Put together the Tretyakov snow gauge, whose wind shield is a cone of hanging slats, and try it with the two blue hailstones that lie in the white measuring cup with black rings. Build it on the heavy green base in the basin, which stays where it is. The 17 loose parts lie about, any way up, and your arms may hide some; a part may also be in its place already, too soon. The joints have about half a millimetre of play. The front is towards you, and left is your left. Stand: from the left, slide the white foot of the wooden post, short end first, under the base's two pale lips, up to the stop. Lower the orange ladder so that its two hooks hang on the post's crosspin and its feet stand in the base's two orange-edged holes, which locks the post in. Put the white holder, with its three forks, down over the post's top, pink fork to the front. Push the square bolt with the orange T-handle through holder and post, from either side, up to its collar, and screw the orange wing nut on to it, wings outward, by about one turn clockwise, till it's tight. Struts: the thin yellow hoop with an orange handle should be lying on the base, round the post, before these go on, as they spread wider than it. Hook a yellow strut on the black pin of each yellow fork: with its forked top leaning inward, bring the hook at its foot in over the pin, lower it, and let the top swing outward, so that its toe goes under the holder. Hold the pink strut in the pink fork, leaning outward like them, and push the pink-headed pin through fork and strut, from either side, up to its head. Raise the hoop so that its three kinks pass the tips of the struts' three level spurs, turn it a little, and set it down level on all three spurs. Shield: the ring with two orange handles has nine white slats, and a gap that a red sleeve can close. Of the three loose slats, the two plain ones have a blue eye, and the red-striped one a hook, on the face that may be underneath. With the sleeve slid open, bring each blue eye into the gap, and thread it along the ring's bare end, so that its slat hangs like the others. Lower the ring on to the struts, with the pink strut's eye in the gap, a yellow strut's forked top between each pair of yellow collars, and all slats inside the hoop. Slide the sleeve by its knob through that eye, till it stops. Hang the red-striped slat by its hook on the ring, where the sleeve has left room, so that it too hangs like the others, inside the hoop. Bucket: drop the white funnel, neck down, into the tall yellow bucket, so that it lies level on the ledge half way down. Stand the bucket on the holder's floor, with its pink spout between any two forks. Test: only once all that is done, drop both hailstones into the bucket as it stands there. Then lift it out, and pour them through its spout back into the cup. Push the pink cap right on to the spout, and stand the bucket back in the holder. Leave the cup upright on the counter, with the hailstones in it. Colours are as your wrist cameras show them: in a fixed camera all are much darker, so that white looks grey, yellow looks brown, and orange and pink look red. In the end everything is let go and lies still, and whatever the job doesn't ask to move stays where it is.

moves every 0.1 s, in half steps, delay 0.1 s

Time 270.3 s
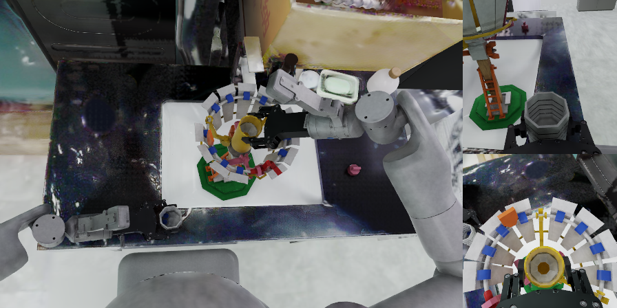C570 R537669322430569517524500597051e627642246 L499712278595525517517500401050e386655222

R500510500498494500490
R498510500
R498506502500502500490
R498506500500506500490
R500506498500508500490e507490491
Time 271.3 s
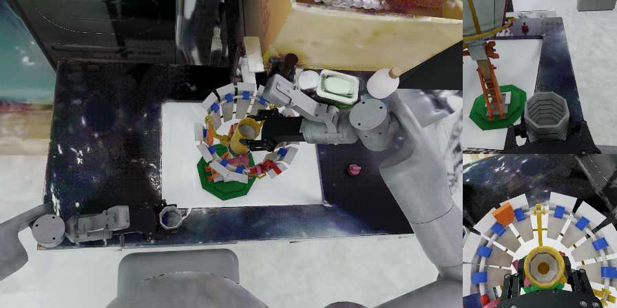C570 R536673322431569521529500596051e628641244 L499712278595525517517500401050e386655222

R502510498498500500490
R502510498500496500490
R500512500500494500490
R500512500500494500490
R500506500
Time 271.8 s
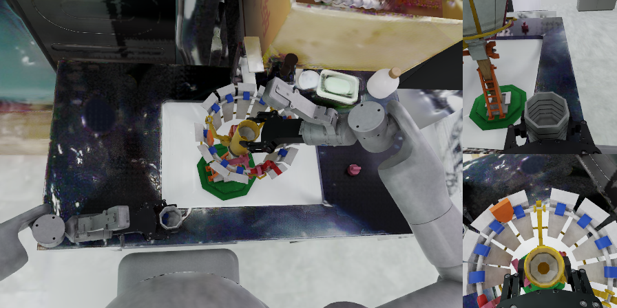C570 R537675322430569520528500596051e628642243 L499712278595525517517500401050e386655222

hold
hold
hold
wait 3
R500502500498500498514 L500478500
R500502500498500498510 L500456502
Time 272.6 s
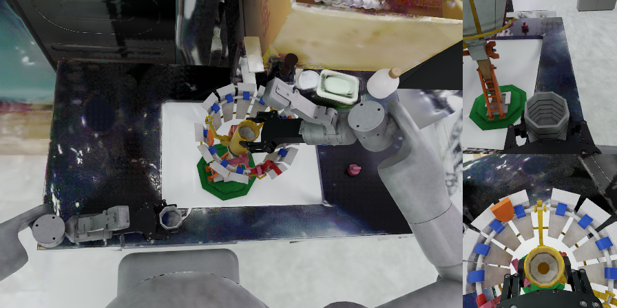C570 R537675322430569519527500596051e628642243 L499712278595526516517500401050e385654221

R500502500500500500508 L505424491502502502490
R498496500 L509402479504502501490
R512484497 L518386486508504501490
R524472495 L525382493510506501490
R541452491 L533378510512506501490
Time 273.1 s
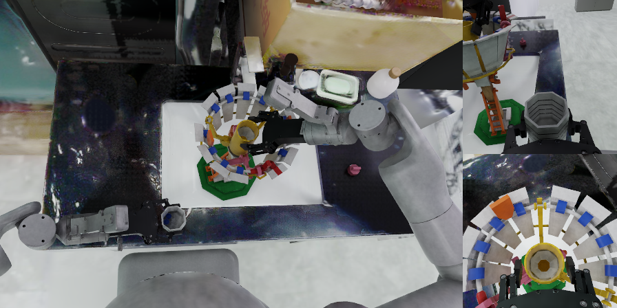C570 R538675321431570518527501596059e628641243 L501690275595526515515502401050e382645220

R553438487 L537382524512508502490
R570428497497506490486 L543388541514510502490
R579424504494510483486 L547392555514512502490e529552573
R592436513493512475491 L549400569514512502490e544560597
R610460513488516467500 L552406580514512500490
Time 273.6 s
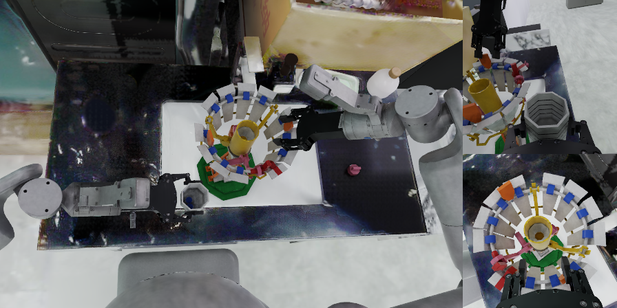C570 R555662319439577517530504595047e630633239 L511663284595529510507511401050e385648231

R612488510486518467500 L553422590512512501490
R640504507485524462500e504374469 L554434598510512503490
R670522505484530456500e501382462 L553456606511512505490
R700544501482536452500e499392460 L554468610511512505490
R719564497481540448500e501416458 L550490613507512505490e592484591
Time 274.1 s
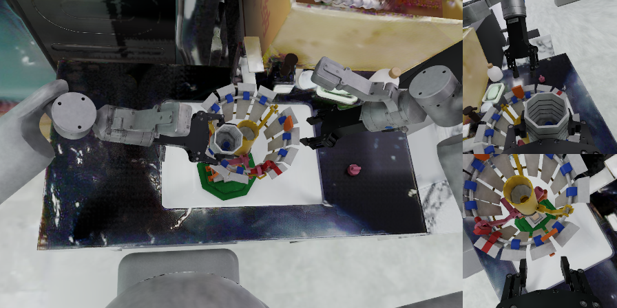C570 R569665320455589511537507593046e631621240 L524648308595531502495520402050e403652259

R729582492479542446500e502440464 L547504615507512505490e597482581
R720596487482542450500e504472469 L540530608513508506490
R689600483485536458500e504498481 L533548603521506509490
R609586486489522477500 L520546560536504512490
R569586489490514483500 L511534525550502514490
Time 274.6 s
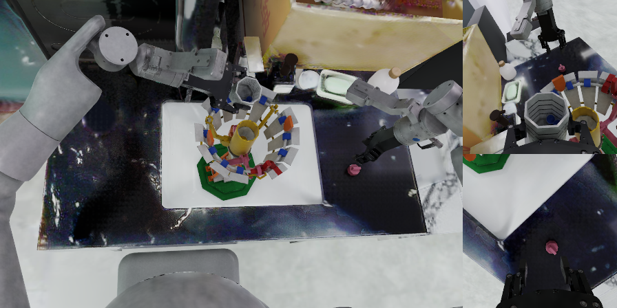C570 R610685318490599505561502579046e631614236 L533655335593538499485534407050e422647276

R556594483490512487500 L504526500554502515490
R540588485493508491500e501530510 L501520494554500515490
R519574490495504495500e501530510 L501518492552502514490
R504570487 L501518490548502512490
R499540490 L501516492540502511490
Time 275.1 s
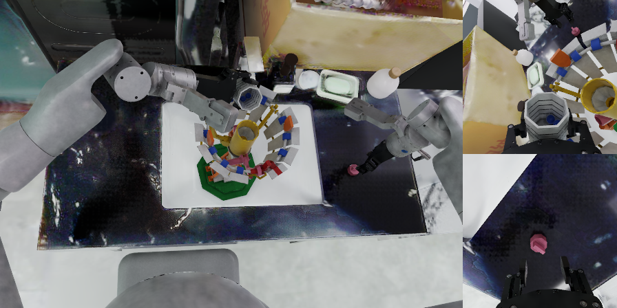C570 R621705316500600501567499574046e631618239 L534661337587546520478571434050e418646274

R498512496 L503512492531502508490e489512489
R496500502 L503508496523502505490e495514491
R496498502 L503506496517500504490
R496498502 L500502498510500503490
R496498502
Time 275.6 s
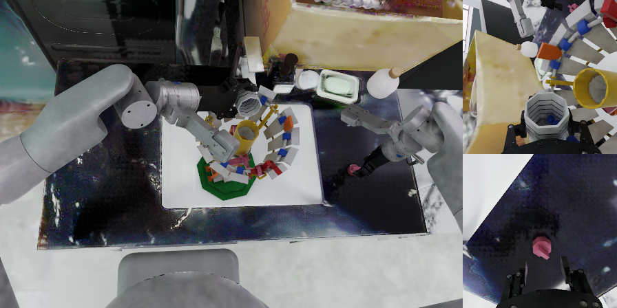C570 R621709315501600500567500574046e631619239 L534664336584545530472583452050e415648272

R496498502
R496498502
R496498502
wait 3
L502500498510504501490
L503500496519508504490
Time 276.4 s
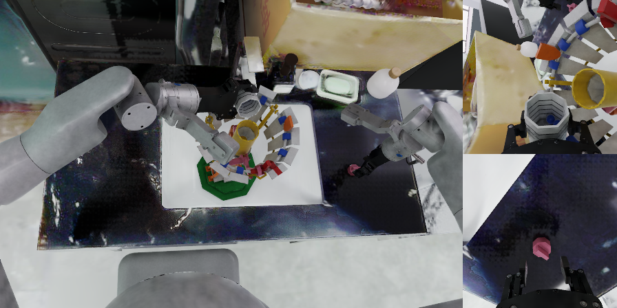C570 R621709315500600500567500574046e631619239 L535664336584545530471584455050e414648272

L501504492525506507490
L501504494531502506490
L501502490531500506490
L503504490529500506490
L503500490529500506490
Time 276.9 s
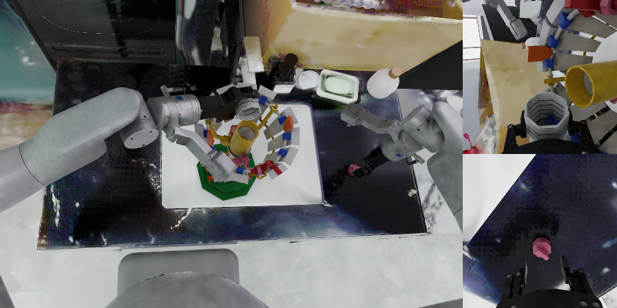C570 R621709315500600500567500574046e631619239 L535664334583541539465591479050e412648270

L503500490529500506490
L503498490529500508490
L501496490529500508490
L503492490531500506490e495508493
L501492492531500506490e495510493
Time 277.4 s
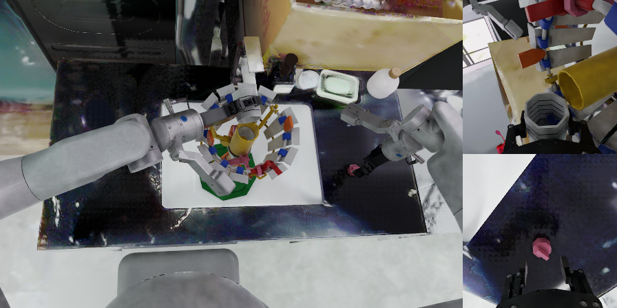C570 R621709315500600500567500574046e631619239 L535663332580533550459591505050e410648269

L503496490527500505490
L501496490527500505490
L501500492515500504490
hold
hold
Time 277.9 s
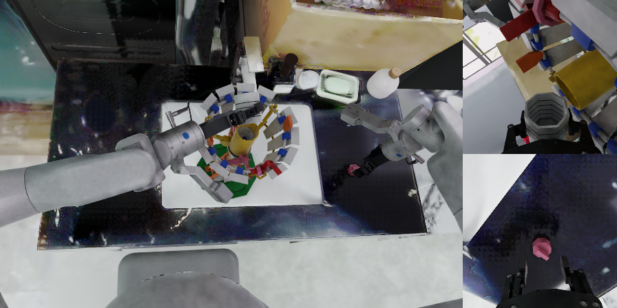C570 R621709315500600500567500574046e631619239 L536663330579526556455586524050e409649267

hold
hold
hold
hold
hold
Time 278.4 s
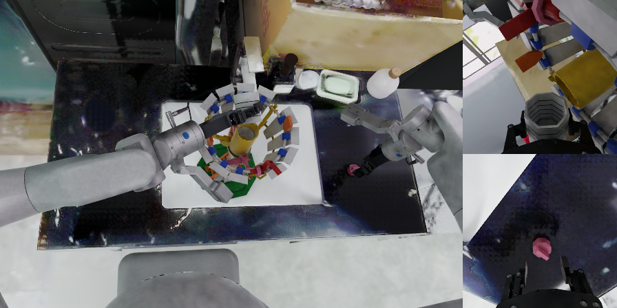C570 R621709315500600500567500574046e631619239 L536662330579526556455586523050e409649267

hold
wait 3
L500496504485500496490
L499494508471500494490
L498488514465500492490
L496486515463500491490
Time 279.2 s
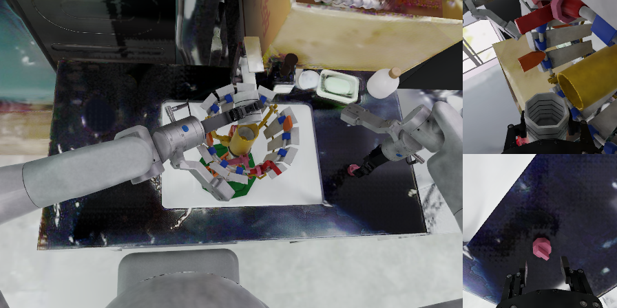C570 R621709315500600500567500574046e631619239 L536663331580532551457590510050e410649268

L496484515460500489490
L496486517458500489490
L494484517454498490490
L492482517450498488490
L475464513452494484490
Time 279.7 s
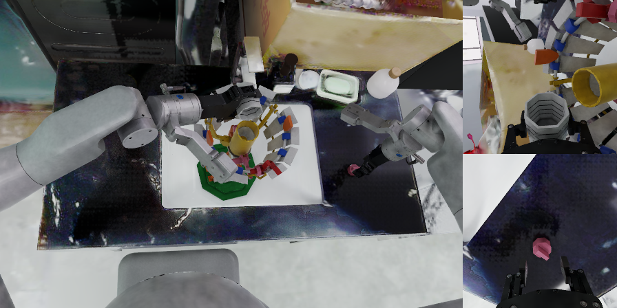C570 R621709315500600500567500574046e631619239 L535660333583543535466590471050e412648270

L457448511451490482490e495506495
L426454505453486480490e471516473
L405468500455480475490
L391500495455478477490
L390522491455480477490
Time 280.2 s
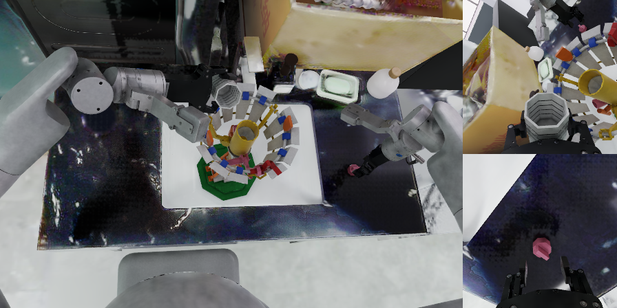C570 R621709315500600500567500574046e631619239 L519651333588540525487572432050e407650265

L392548493455478477490
L394564493455478479490
L402580492457480481490
L406588493461482481490e473530427
L414596492464484482490e484532434
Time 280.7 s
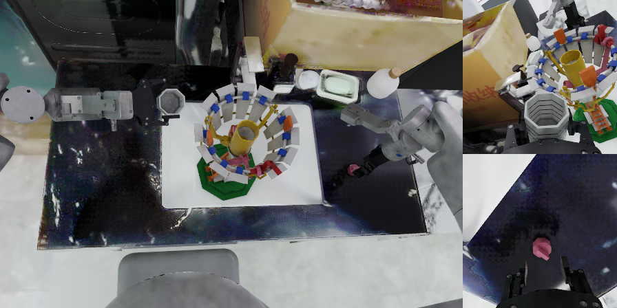C570 R621709315500600500567500574046e631619239 L494664330591532526513539409050e394655246

L420602492466484484490
L429606493470486486490
L433610494470486488490
L443610493474488489490
L449608492479490491490
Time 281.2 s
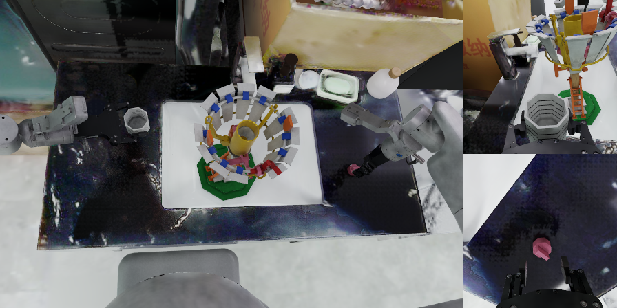C570 R621709315500600500567500574046e631619239 L476689328592526529528510404050e392662235

L469594496485494494490
L486580498492496497490e524536499
L496556499e522530501
L498538500
L498524502
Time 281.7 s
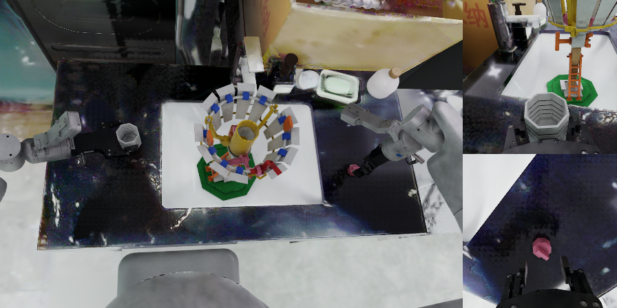C570 R621709315500600500567500574046e631619239 L470709327592525531532500405050e396668233

L500522500
L500514498
L500506498
hold
hold
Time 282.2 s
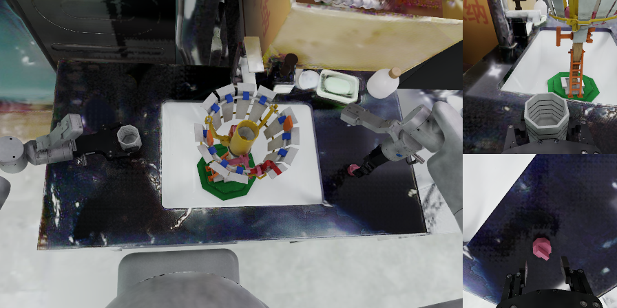C570 R621709315500600500567500574046e631619239 L470712327592525531532500405050e397670234

L500502498500500500514
L500502498500500500510
L498502500500500500508
hold
hold
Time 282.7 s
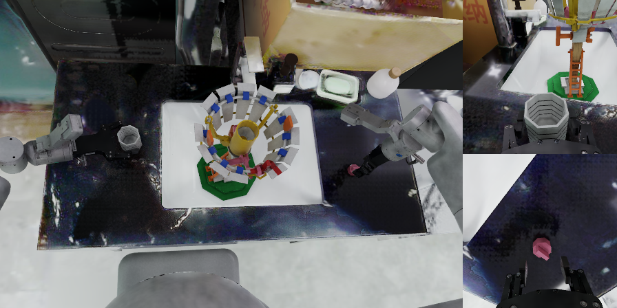C570 R621709315500600500567500574046e631619239 L470712327592525531532500405059e397669233

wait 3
L485496494
L469490490
L448478484
L439468479502500502500
L470432486513510508509
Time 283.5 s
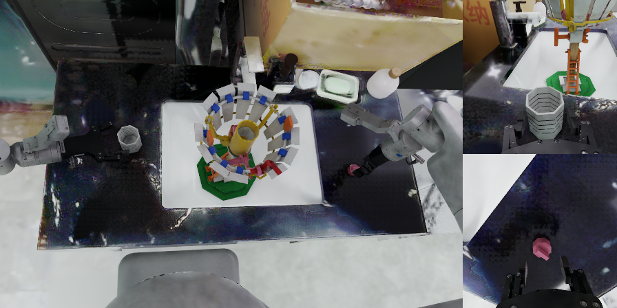C570 R621709315500600500567500574046e631619239 L463709325592525530531500405059e395667232

L509398493522520515509
L536378498533528520506
L544382497539532521500
L550390498541534523500
L550398498543534523500
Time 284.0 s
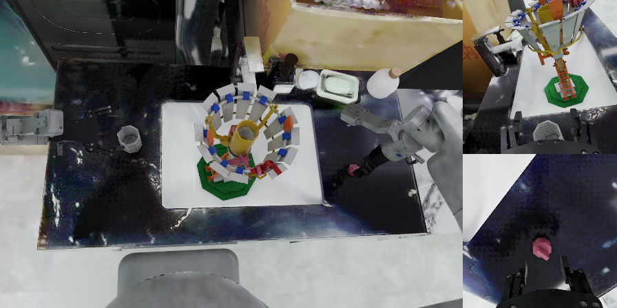C570 R621709315500600500567500574046e631619239 L468684322592534517507527404067e390658235

L554408497543536523500
L554416497541536523500
L556424497541536523500e514456565
L556430497543536523500e514446563
L554440495543536525500
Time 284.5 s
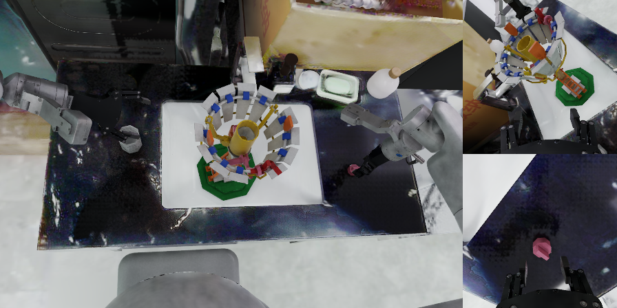C570 R621709315500600500567500574046e631619239 L481664321586550503469558424067e394650249

L556444495541536523500
L556450495541536523500
L554456497541536523500e525428551
L552466498541536523500
L552472498541534525500
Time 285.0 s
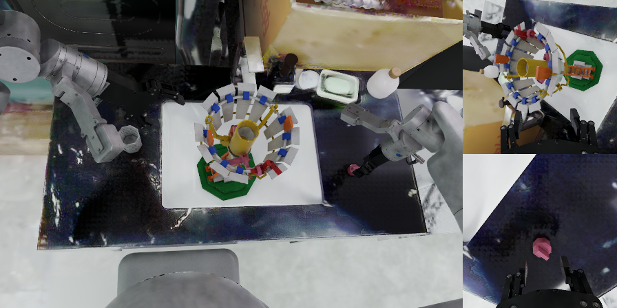C570 R621709315500600500567500574046e631619239 L495652320574568499436569465067e401637264

L554478495541534525500
L554482495541536523500
L556490493539536523500
L556496493539536525500e542442527
L556504493541536525500e541444523
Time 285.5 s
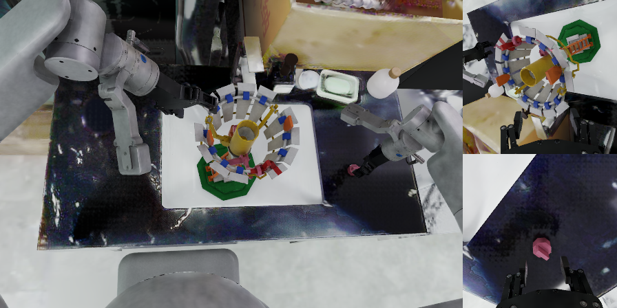C570 R621709315500600500567500574046e631619239 L508648319558582506418556513067e412625274

L552510494541536525500
L555520491539536523500
L557528491539536523500
L557544489537536524500e544476517
L557556487537536524500e544478515
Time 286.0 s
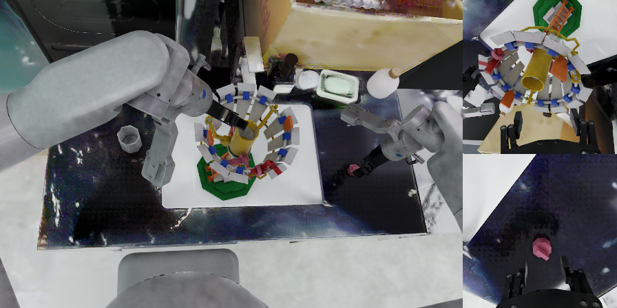C570 R621709315500600500567500574046e631619239 L522653319543587523420524555067e424618280

L543568491533530522500
L539580489524526517500
L530574494511514509500
L524560501500506502500e517506506
L513532504e506488501
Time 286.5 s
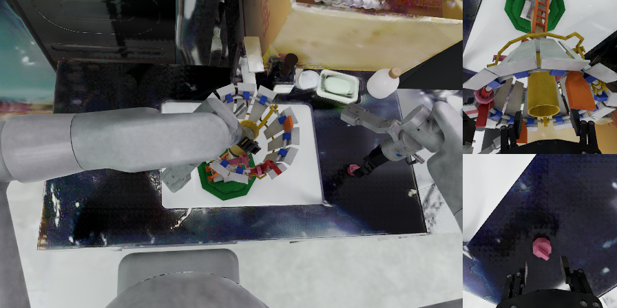C570 R621709315500600500567500574046e631619239 L532670319537586535432499574067e432621283

L499508504
hold
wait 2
R500516500 L507514505
R500530500 L511524511
R502528498 L511526507
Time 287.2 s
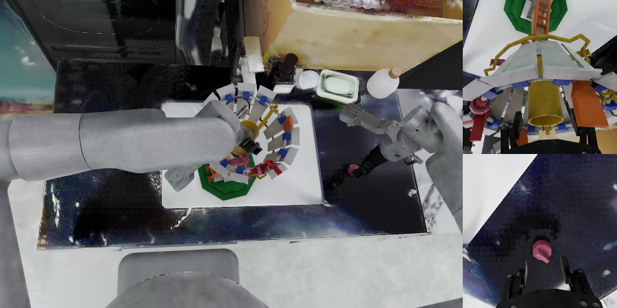C570 R620710316500600501567499574046e631619240 L534674320536586535433498574067e434620284

R502522498 L509522505
R502520500 L507518505e506498501
R502518498 L507516505e506494501
R502514498 L505512507502498500500
R502514500 L505512505
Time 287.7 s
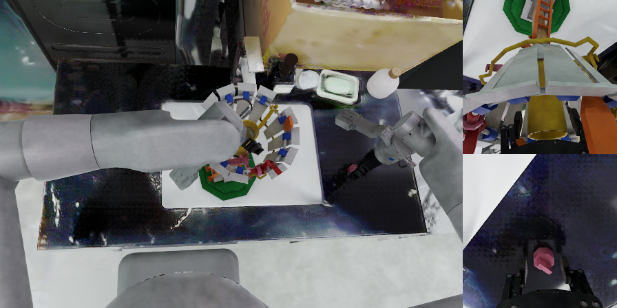C570 R620716315500600500567500574046e630620241 L536678322536586535432499574067e436622284

R502514500 L504514503
R502514500e500514502 L506514503
R502508500498502500460e500512500 L504510501500500500460
R501508492496502502460 L502504500500500500460
R503506496498502500467 L502502498498500500460
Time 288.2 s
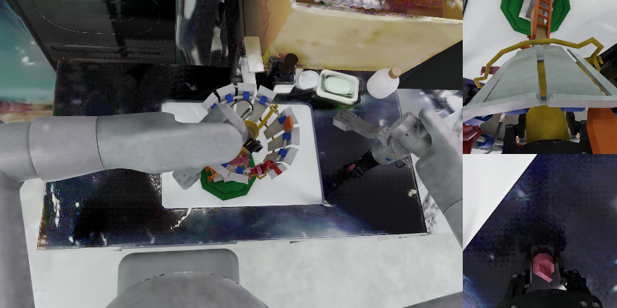C570 R620718316500600500567500574031e630621242 L537681323536586536432498573053e437623284

R502502498500500500474 L500502498498500500460
R502502498500500500474 L500502500500500500460
R502502498500500500474 L500502498500500500460
hold
hold
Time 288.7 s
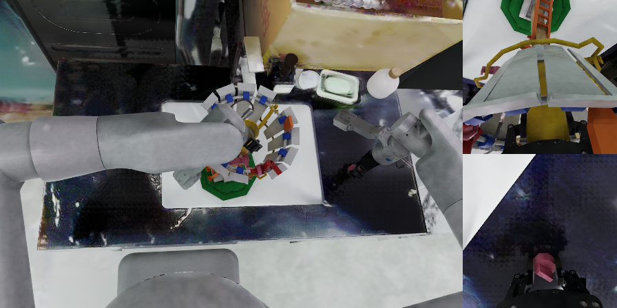C570 R620718316500600500567500574028e630621242 L537681323536586536432498573051e437623284

hold
hold
hold
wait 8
L500490500
L500482500
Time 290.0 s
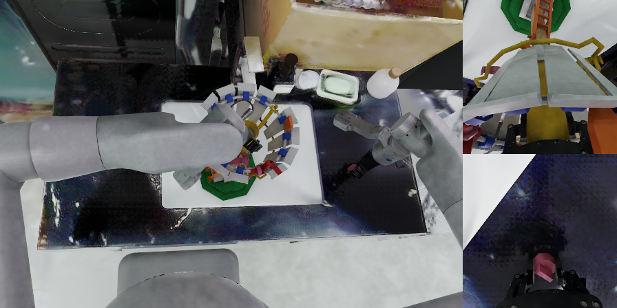C570 R620718316500600500567500574028e630621242 L537681323536586535432499573051e437623284

L500464504
L501448506
L503418506
L503396508
L499378510
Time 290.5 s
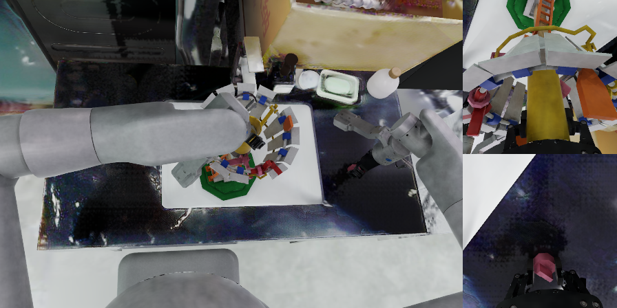C570 R620718316500600500567500574028e630621242 L536670321536587533432500573051e437616284

L495372511
L469376510506494497490e478406468
L444384507506488497490e456410457
L410414507506484497490
L396442503503482496490
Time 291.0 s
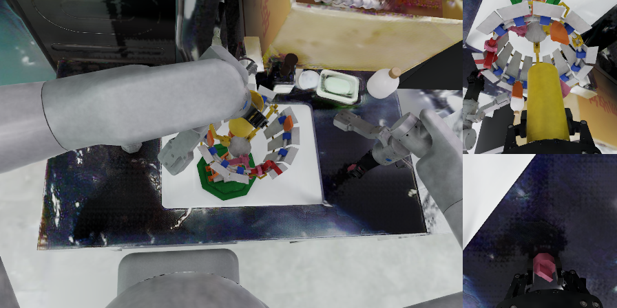C570 R620718316500600500567500574028e630621242 L528643321536587535429501570051e431598277

L383480502501480496490
L383504500503480496490e400502444
L389532496501482496490e405520445
L395546497501484496490
L405566496500484496490
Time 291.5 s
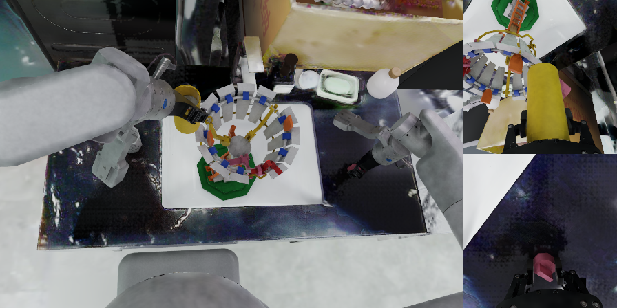C570 R620718316500600500567500574028e630621242 L500644320533585540419504558051e408598265

L411576497500484496490
L423586495500488496490
L429592497500488496490
L439600495500490496490
L447604496499492494490
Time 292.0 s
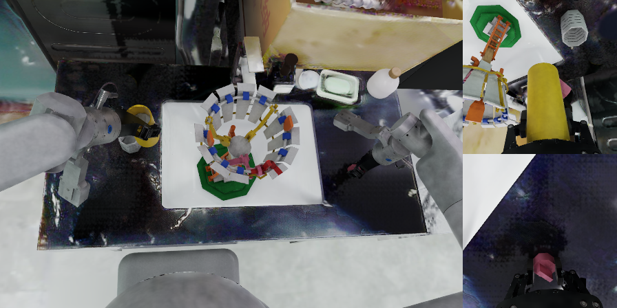C570 R620718316500600500567500574028e630621242 L480666319531584544413507548051e392614253

L461584497495494476490
L470562500493496461490
L472538505496496464490
L474526505496496470490
L483512506499498478490
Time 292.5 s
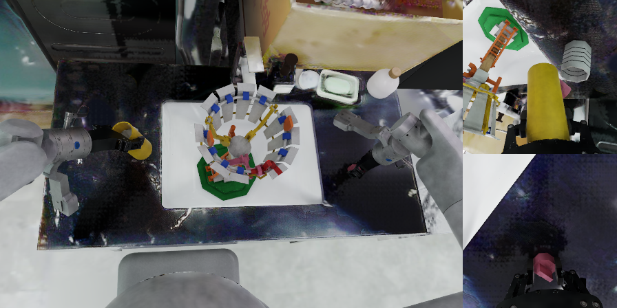C570 R620718316499600500567500574028e630621242 L472683318550576541416531546050e383626238

L483510508498496484490
L493502507499498492490
L493500507
L497496506e500510498
L497496506e500510498
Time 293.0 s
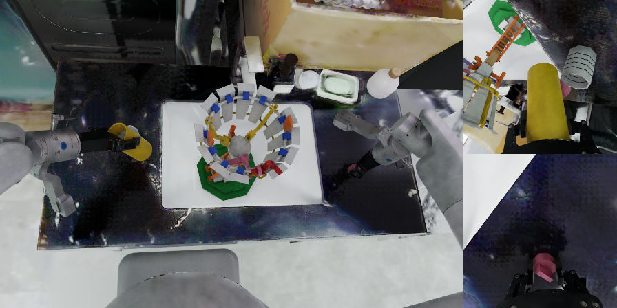C570 R620718316499600500567500574028e630621242 L471685318557571540420540544050e382628234

L497494506
L497494506
L497494508
L497494508
L497494508
L497494506
L497494506
L499494504
L499494504
L495494507499500494490
L491492509497502488490
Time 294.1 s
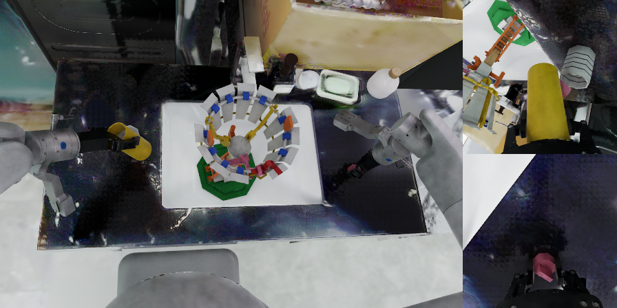C570 R620718316499600500567500574028e630621242 L471685319558571540420541544050e381629233

L483496510497500478490
L481500508498498470490
L477508507496498470490
L478510505496498470490
L478510505496498470490
